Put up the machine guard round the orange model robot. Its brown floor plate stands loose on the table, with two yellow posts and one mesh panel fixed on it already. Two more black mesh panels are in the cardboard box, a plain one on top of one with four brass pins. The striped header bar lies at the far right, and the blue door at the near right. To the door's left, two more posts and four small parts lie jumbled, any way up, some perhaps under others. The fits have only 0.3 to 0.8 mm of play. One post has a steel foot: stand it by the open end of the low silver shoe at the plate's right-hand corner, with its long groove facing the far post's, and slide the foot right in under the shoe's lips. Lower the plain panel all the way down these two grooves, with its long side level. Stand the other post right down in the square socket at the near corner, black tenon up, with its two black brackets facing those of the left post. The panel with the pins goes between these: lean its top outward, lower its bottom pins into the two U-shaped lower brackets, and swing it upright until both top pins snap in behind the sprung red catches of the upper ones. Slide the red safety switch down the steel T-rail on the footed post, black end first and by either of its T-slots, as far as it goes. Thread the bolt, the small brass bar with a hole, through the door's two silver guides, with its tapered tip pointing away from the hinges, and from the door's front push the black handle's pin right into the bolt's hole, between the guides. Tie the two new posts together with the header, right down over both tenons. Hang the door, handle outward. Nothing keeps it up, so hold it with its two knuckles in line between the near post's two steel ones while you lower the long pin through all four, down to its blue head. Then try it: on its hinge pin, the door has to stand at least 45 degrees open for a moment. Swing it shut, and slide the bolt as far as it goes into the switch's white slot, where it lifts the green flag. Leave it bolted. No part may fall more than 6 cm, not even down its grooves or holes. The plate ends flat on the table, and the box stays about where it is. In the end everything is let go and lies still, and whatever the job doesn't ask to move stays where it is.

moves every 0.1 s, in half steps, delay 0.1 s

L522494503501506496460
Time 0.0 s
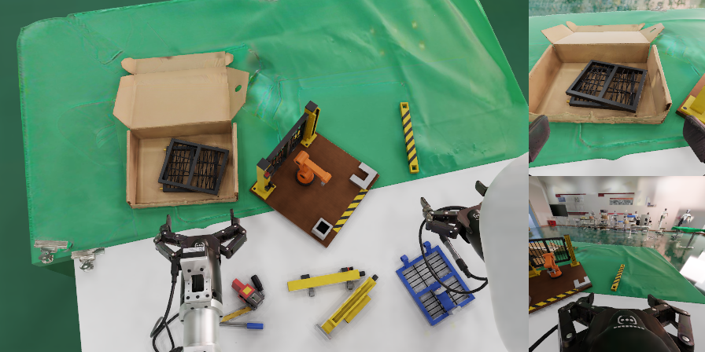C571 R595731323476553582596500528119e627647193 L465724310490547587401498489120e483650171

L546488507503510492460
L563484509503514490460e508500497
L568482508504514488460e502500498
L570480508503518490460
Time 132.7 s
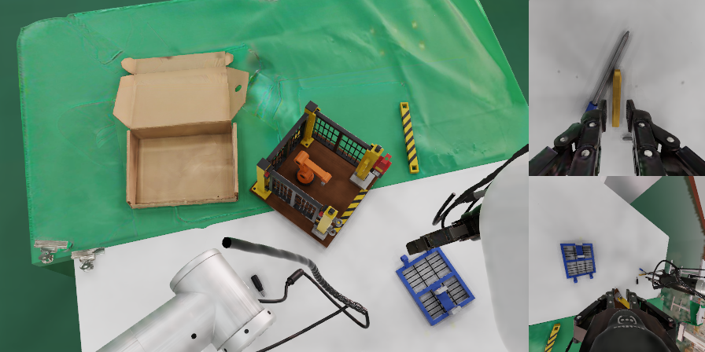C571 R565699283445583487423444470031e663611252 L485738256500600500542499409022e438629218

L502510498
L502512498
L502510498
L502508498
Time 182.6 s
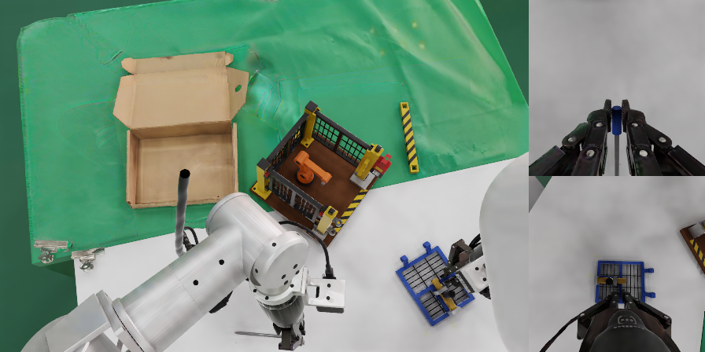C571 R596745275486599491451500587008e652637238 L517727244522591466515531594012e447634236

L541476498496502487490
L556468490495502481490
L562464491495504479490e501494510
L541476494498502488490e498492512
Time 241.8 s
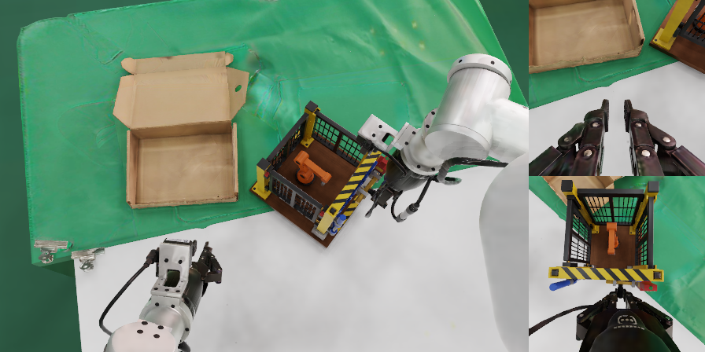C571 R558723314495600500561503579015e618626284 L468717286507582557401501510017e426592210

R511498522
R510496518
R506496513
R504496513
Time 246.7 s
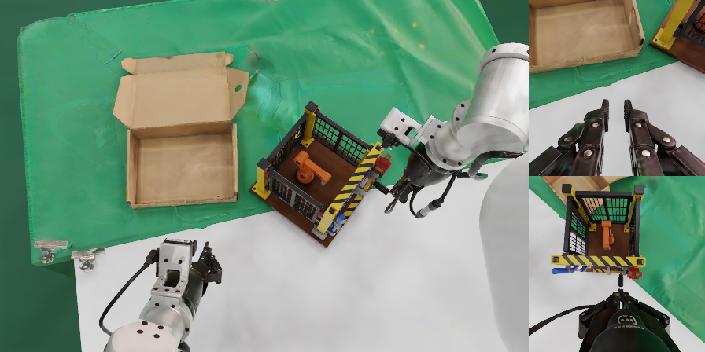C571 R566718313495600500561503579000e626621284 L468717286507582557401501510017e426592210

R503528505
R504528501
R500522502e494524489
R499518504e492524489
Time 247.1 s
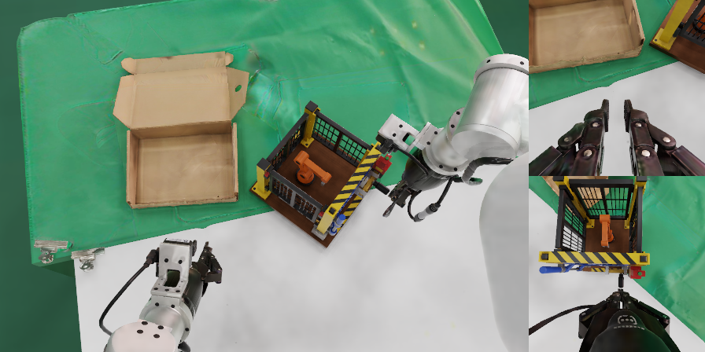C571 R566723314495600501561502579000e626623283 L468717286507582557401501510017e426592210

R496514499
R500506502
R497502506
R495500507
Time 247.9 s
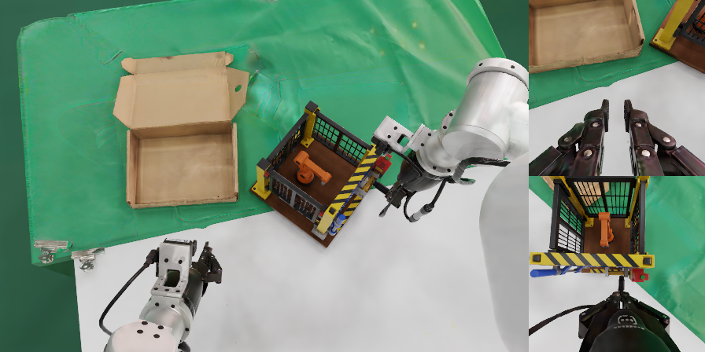C571 R565725314495600500562503579000e623626282 L468717286507582557401501510017e426592210

R495496509
R495498509
R497498508e496508497
R497496508
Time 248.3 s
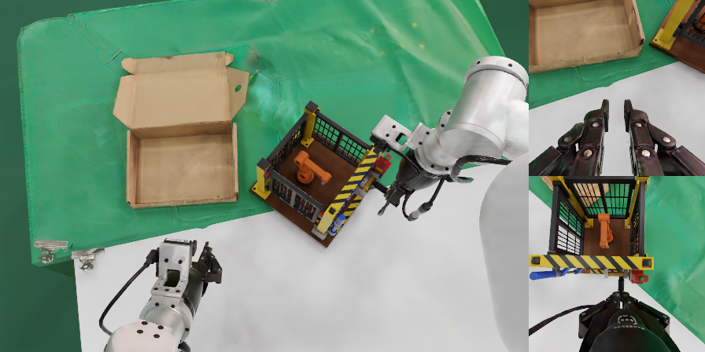C571 R565725315496600500561502579000e623626282 L468717286507582557401501510017e426592210

R497498506
R497498506
R497498506
R497498506
R497498506
R497498506
R497498506
R500498502
R502498500
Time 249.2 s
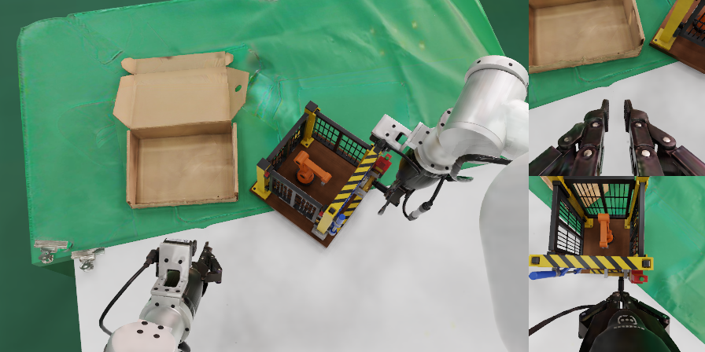C571 R565725315496600500561503579000e623627282 L468717286507582557401501510017e426592210

R507488497
R511478494
R511460494
R513446494
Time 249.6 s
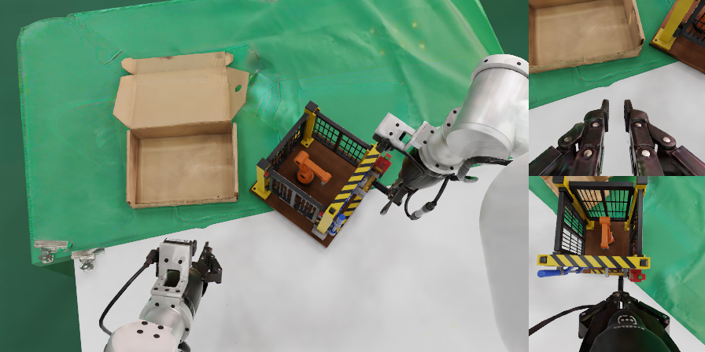C571 R565722314495600501561502579000e624625282 L468717286507582557401501510017e426592210

R510434499498500500530
R508428501498500500530e513450522
R508444503500500498523e511450522
R511462506503500496507
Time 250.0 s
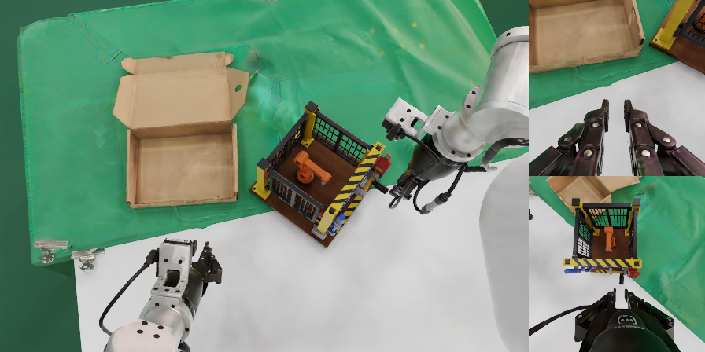C571 R565709314493600500561504579025e626619285 L468717286507582557401501510017e426592210

R510484498
R511496496
R511502494
R509502493
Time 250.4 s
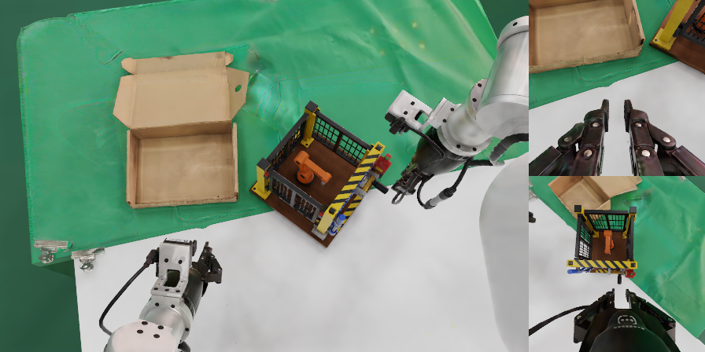C571 R565705315494600502561502579029e627616286 L468717286507582557401501510017e426592210

R509502493
R509502493
R505502495
R503500496
hold
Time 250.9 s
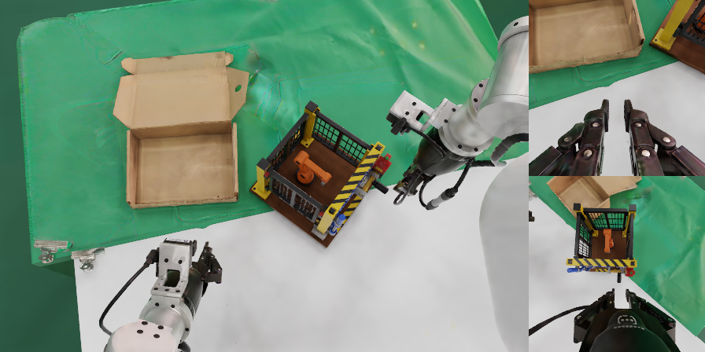C571 R566705315495600501561502579029e627616286 L468717286507582557401501510017e426592210

hold
hold
hold
hold
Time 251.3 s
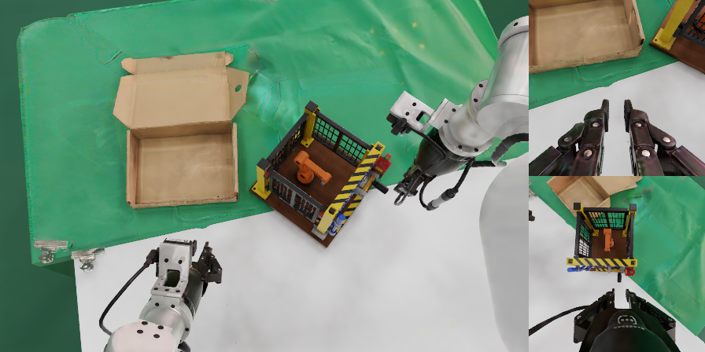C571 R566705315495600501561503579029e627616286 L468717286507582557401501510017e426592210

hold
hold
hold
hold
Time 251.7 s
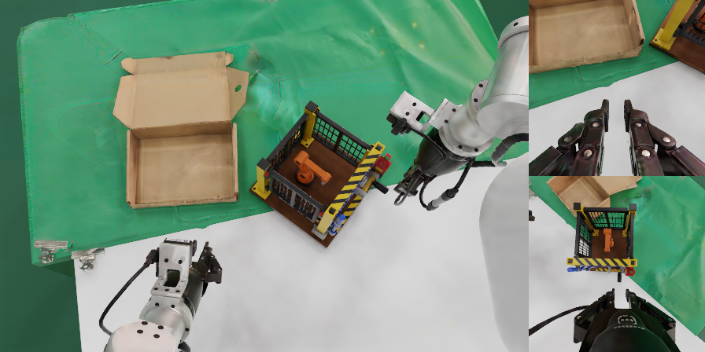C571 R566705314495600501561503579029e627616286 L468717286507582557401501510017e426592210

hold
hold
hold
hold
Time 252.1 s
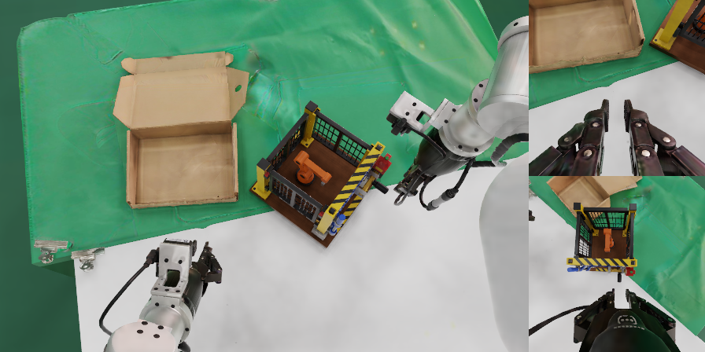C571 R566705314495600501561503579029e627616286 L468717286507582557401501510017e426592210

done
